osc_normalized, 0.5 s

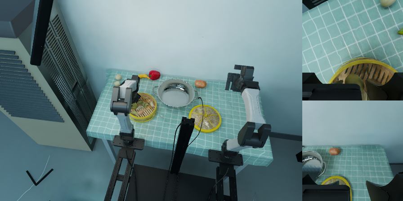R 342 -297 266, 76 -1 -65, -1 -100 0, 74. L 266 325 58, 14 32 -94, 91 -42 -1, 63. Camera -490 57 1155, 59 11 -80, 17 -99 -1

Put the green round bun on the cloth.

[0.000, 0.000, 0.000, 0.000, 0.000, 0.000, -1.00, -0.003, 0.002, 0.000, -0.004, -0.011, -0.003, -0.51]
